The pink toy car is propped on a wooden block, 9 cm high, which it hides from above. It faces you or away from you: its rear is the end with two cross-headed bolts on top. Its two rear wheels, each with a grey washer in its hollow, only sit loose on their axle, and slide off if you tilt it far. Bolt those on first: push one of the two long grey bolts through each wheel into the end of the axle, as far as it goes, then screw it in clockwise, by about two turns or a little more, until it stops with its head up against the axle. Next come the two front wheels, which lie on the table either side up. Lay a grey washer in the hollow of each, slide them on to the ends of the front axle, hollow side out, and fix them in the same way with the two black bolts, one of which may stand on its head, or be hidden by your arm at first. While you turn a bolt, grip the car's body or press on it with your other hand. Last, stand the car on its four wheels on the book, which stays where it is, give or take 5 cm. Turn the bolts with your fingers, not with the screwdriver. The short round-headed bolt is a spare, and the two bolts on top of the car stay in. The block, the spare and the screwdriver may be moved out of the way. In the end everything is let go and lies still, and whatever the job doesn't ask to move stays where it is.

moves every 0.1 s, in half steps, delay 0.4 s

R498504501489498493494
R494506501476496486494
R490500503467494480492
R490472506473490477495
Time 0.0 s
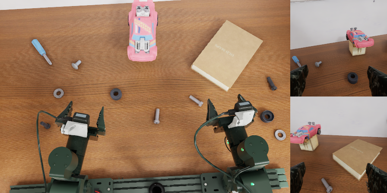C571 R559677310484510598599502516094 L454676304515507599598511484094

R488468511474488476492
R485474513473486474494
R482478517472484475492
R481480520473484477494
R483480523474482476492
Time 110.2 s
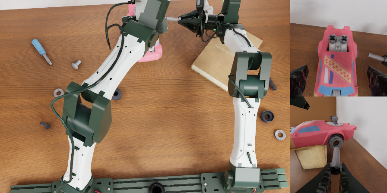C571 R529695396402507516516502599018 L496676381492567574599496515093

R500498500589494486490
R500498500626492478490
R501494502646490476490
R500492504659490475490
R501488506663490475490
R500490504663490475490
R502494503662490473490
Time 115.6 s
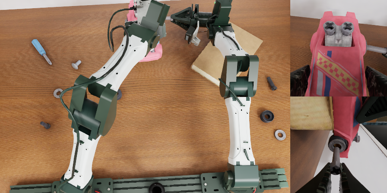C571 R522697398400502509498400502018 L496688383490570570599498516087

L496520489493502504488
L497520490493502504490
L497518490493502504490
L498516492495502503490
L498516492495502503490
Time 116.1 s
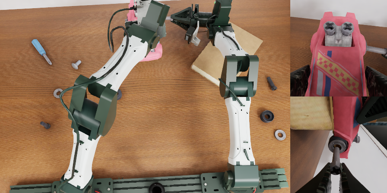C571 R522697398400502509498400502018 L496688383490570571599498515087

L498516492495502503490
L499516494495502503490
L499516494495500503490
L497516495495500503490
L497516495495500503490
L497516495495500503490
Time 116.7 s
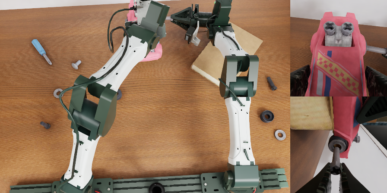C571 R522697398400502509498400502018 L496688383490569571599498515087

L497516495
L497514495
L497514495
L497516495
R497498499503500501490 L497516495
R496496500 L497514495
R495498499 L499516494
R493502500500500500490 L499516494
R492502498 L497516495
R490502499 L497514495
R495502499 L497516495
R497504499 L497514495
L497514495
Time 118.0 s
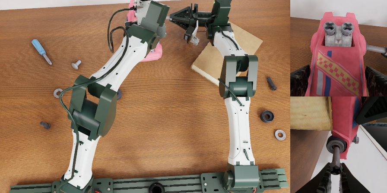C571 R521696398400502509498400500018 L496688383490569571599498515087

R502504499 L497514495
R502504499 L497514495
R502504499 L497514495
R502504499 L497516495
R502506499 L497514495
R502506499 L497514495
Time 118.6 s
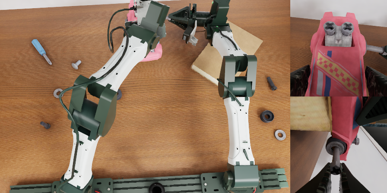C571 R520696398400502509498400499018 L496688383490569571599498515087

R502506499 L497514495
R502506499 L497516495
R502504499 L497516495
L497516495
L497516495
L499516494
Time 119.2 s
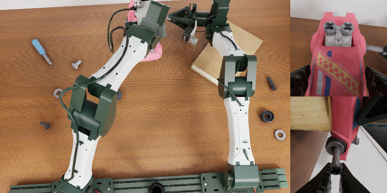C571 R520696398400502509498400499018 L496687383490569571599498515087

L499516494
R500498500 L497516495
R499498498500498500490 L497516495
R496498498 L497516495
R496498498 L497516495
R494498497 L497516495
R491498496 L497516495
R489498497 L497516495
R486494496 L497514495
R485492497 L497516495
R485494497500496500490 L497516495
R487492498 L497514495
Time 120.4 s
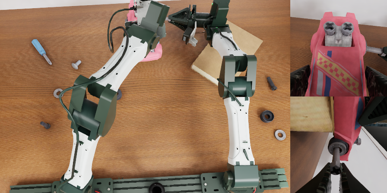C571 R520697398400502509498400500018 L496687383490569571599499515087

R487492498 L497516495
R487492498 L497516495
R487492498 L497516495
R487492498 L497516495
R487492498 L497516495
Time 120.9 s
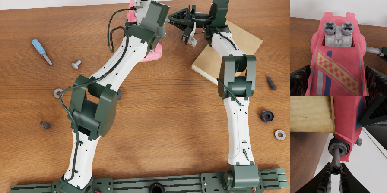C571 R519697398400502509498400501018 L496687383490569571599499515087

R490492499 L497516495
R494496497 L499516494
L497516495
R507500500 L497516495
R509500499 L497516495
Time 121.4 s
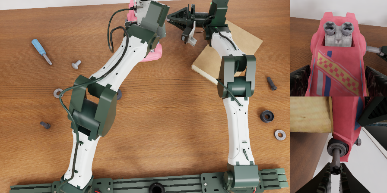C571 R518697398400502508498400501018 L496687383490569571599499515087

R507500500 L499516494
R507500500 L499516494
R504500500 L497516495
L497516495
L497516495
R497502502501500502508 L497516495
R491502505 L497516495
R487502505 L497516495
R486502508493502500500 L497516495
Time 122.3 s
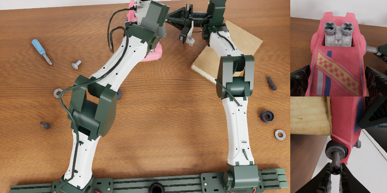C571 R517696397400502508498400500018 L496687383490569571599499515087

R483502507495502499500 L497516495
R477502509 L499516494
R473502506 L499516494
R471502505 L499516494
R473502506 L497516495
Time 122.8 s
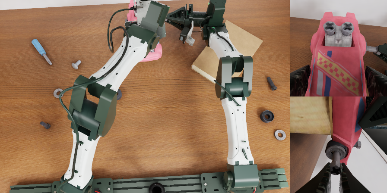C571 R516696398400501506499400500019 L496687383490569571599499515087

R472502504500506500500 L497516495
R471502505497506499500 L497516495
R470502508493508500500 L497516495
R468502509490510499500 L500516496
R468502512488510500500 L500516496
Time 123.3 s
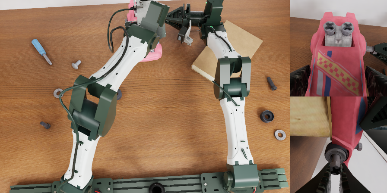C571 R514696397400501505499400498019 L496687383490569571599499515087

R468502512491510501500 L498516497
R468502512491510501500 L498516497
R469502511493510500514 L500516496
R469502511493510500507 L500516496
R473502509495508499500 L500516496
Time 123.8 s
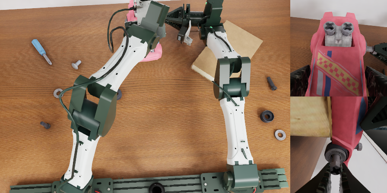C571 R514696398400501505499400499019 L496687383490569571599499516087

R488500511495510499500 L500516496
R499500510496508500500 L500514496
R504498507497506499500 L500514496
L500514496
L500514496
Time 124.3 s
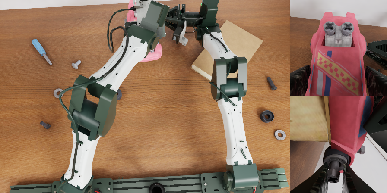C571 R510697398400501506499400500026 L496687383490569571599499516087

R502490499 L500514496
R502486499 L498514497
R502486499 L498514497
R502486499 L500514496
R500488500 L500514496
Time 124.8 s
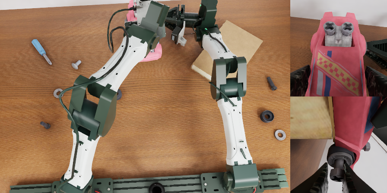C571 R510699399400502510498400504026 L496687383490569571599499516087

R500488500 L500514496
R500488500 L500516496
R500488500 L500514496
R500490500 L500514496
R500496500 L500514496
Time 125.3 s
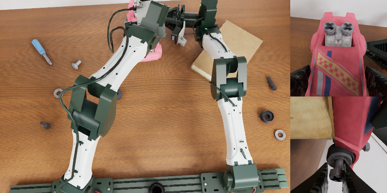C571 R510698399401502510498400503026 L496687383490569571599499516087

L500514496
L500514496
L500514496
R499502498 L500514496
R498502497498498501500 L500514496
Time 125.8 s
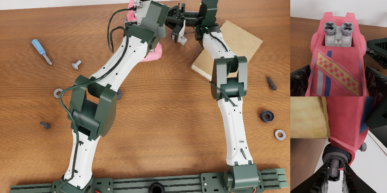C571 R510697399401502510498400502026 L496687383490569571599499516087

R495504496 L498514497
R492504498 L498514497
R491504496498498501500 L500514496
R489502497 L500514496
R486504496500498500500 L500514496
R485502495502498499500 L500514496
R484504496500498500500 L500514496
R484506496497498499500 L500514496
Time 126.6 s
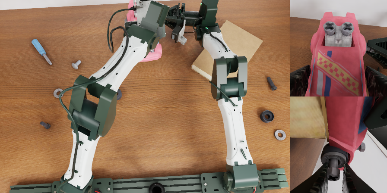C571 R510696399400501510499400500026 L496687383490569571599499516087

R485508495495498499500 L500514496
R486510496493498500500 L500514496
R489504497498498501500 L500514496
R489500497503498501500 L500516496
R489502497 L500514496
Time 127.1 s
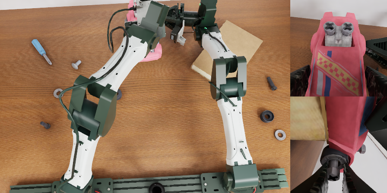C571 R509696399400502509498400501026 L496687383490569571599499516087

R489504497497498499500 L500514496
R496504498 L500514496
R503502501 L500514496
R510500501 L500514496
R514498504 L498514497
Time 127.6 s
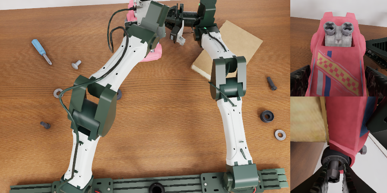C571 R508696398400502509498400501026 L496687383490570571599499516087

R516498504501500502500 L498514497
R510498501503500501508 L500514496
R510502501500500500508 L500514496
R510504501498500501505 L500514496
R507504500 L500514496
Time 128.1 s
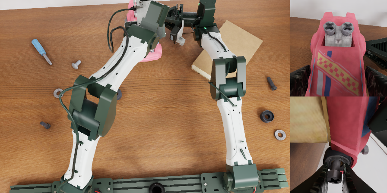C571 R508697398400502509498400503026 L496687383490570571599499516086

R507504500 L500514496
R507508500 L500514496
R507506500 L500514496
R507506500 L500514496
R504506500 L500516496
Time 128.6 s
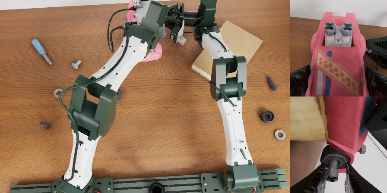C571 R508696399400502509498400501033 L496687383490570571599499516086

R503506501 L500514496
R500508500 L500514496
R500508500 L500514496
R500508500 L500514496
R500508500 L500516496
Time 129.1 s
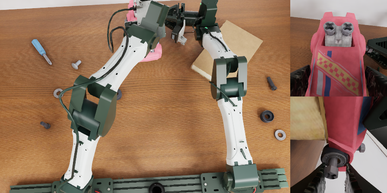C571 R509696399400502509499400502033 L496687383490570571599499516086

R500508500 L500514496
R500510500 L498516497
R500510500 L498514497
R499510498 L500514496
R499506498 L500516496
R500504500 L500516496
R500504500 L500516496
R500504500 L500516496
R500504500 L500514496
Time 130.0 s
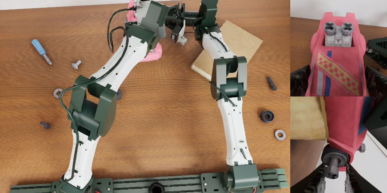C571 R509696399400501509499400502033 L496687383490570571599499516086

L500516496
R505502501 L500516496
R512502505 L498514497
R517502506500502500500 L498514497
R520498507500504500500 L500516496
R520494507 L501506497
R519494505 L500498496
R519494501 L499498498496506500490
R520494498 L500498500498510501490
R517494493 L503498498498514501490
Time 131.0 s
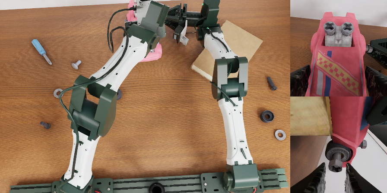C571 R512697400401502510499400503033 L496687383490570571599499516086

R516494488 L503498498498516501490
R513490483502496499500 L503498498498518501490
R511472482507496500500 L503496498498520501490
R511456482512494500500 L504496500498520501490
R511448482512494500500 L504496500498520501490
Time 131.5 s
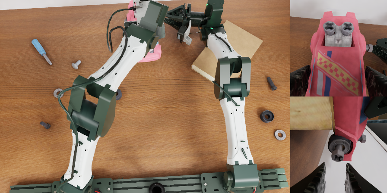C571 R516699400401502511499400505033 L496687383491570570599499514086

R511442482512494500500 L504494500498518501490
R510442481512494500500 L503494501501518502490
R506446487512496500500 L503494501501514502490
R504450491512496500500 L503494501501516502490
R501452495512498500500 L503492501501516502490
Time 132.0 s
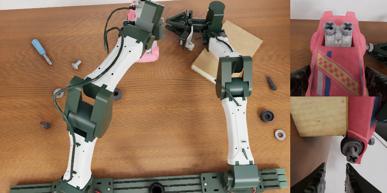C571 R518704396400502509499400508033 L496687382497571570600499505086

R500452496510498501500 L503492501501518502490
R501452497509498499500 L503492501501518502490
R501454497507500500500 L503492501501514502490
R502456499510500501500 L503492501503510501490
R502470499507500500500 L503498501503508501490
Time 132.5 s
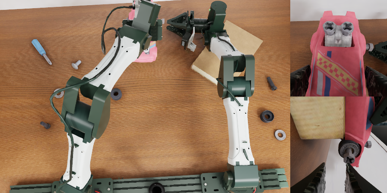C571 R519703395400502507499400506033 L496687382502572570600499498086

R502490499 L503504501503506501490
L503510501
R500506500 L501512502
L501510502
L501512502
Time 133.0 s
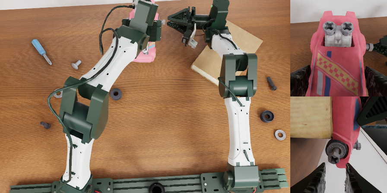C571 R519696395400501507499400501033 L496687382505571570600500493085

L501512502
L501512502
L501512502
L501510502
L501510502
L501510502
L501512502
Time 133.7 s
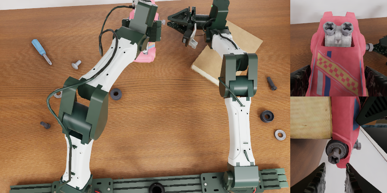C571 R519696394400501507499400502033 L496687382505571571600500493085

L501510502
L501512502
L501510502
L501510502
R495502499 L501510502
R486502496 L501510502
R482502497500498500500 L501510502
R479504496 L501510502
R477504497 L501510502
R471504498 L501512502
R473504497 L501512502
R477506497 L501512502
R483506498 L501510502
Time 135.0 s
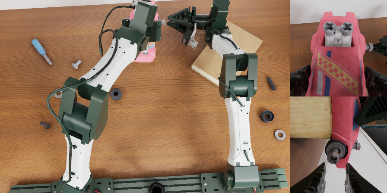C571 R519696394400501507499400500033 L496687382505571571600500493085

R487506501 L501512502
R487506501496500500482 L501510502
R487506501496500500482 L501510502
R488506500496500500490 L501510502
R491506501 L501512502
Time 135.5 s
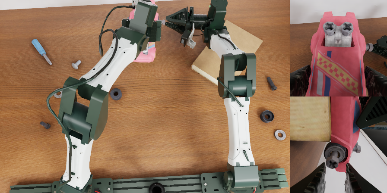C571 R517696394400501506499400500033 L496687382505571571600500493085

R496506500 L501510502
R500506500 L501510502
R498506501 L501512502
R494506501 L501510502
R489506502 L501512502
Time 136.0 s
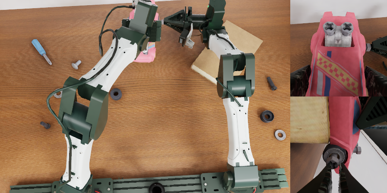C571 R515696394400501506499400502016 L496687382505571571600500493085

R487506501 L501510502
R487504501 L501512502
R484504500 L501512502
R485504502 L501512502
R487504501 L501512502
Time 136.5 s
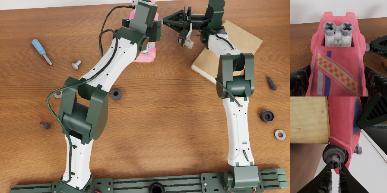C571 R515696394400501506499400502016 L496687382505571571600500493085

R486502499455500503500 L501512502
R486502499411500505500 L501512502
R486504499375500507500 L501510502
R485502497355500510500 L501510502
R485502495346500510500 L501510502
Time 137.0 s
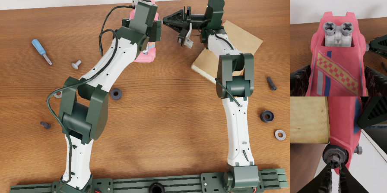C571 R515696394400501506499400506016 L496687382505571571600500493085

R485502495342498510500 L503510501
R484502493339498510500 L501510502
R484502493338498511500 L501510502
R484498493340498511500 L503512501
R484496493340498511500 L501512502
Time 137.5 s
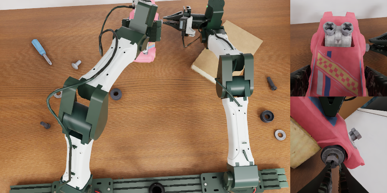C571 R515696396400501509506437577016 L496687382505571571600500493085

R484498493340498511500 L501510502
R484498493340498511500 L503510501
R484498493340498511500 L503512501
R484498493342498510500 L501512502
R484496493343498512500 L503510501
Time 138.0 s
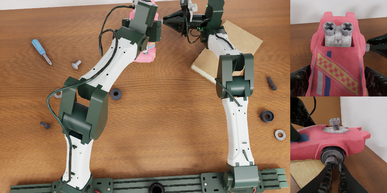C571 R515696396400502509509521597016 L496687382505571571600500493085

R484494493343498512500 L503512501
R484496493385498509500 L503512501
R484500493429496504500 L503512501
R484498493469496502518 L503512501
R484496493488496500518 L503512501
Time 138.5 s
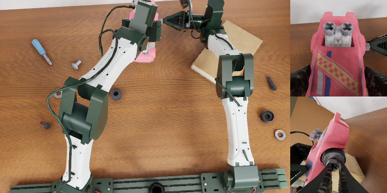C571 R515697396400502509505596528016 L496687382505571571600500493085

R493494495497498499510 L503512501
R507492500 L503510501
R522490506505502501500 L503512501
R528488509507504500500 L503512501
R523492508 L503510501
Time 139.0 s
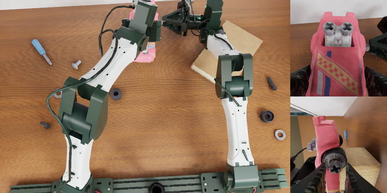C571 R513698396400503508503600496033 L496687382505571571600500493085

R523496508546502496500 L503512501
R522494506595502493500 L503512501
R520492507633500490500 L503510501
R519496505650500487500 L503512501
R519498505659500487500 L503512501
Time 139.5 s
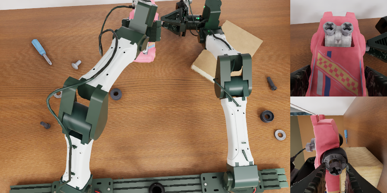C571 R513698396400503507503600497033 L496687382505570571600500493085

R519494505666500487500 L503512501
R519494505668500486500 L503512501
R519496505668500486500 L503510501
R519498505668500486500 L503512501
R519496505666498487500 L503510501
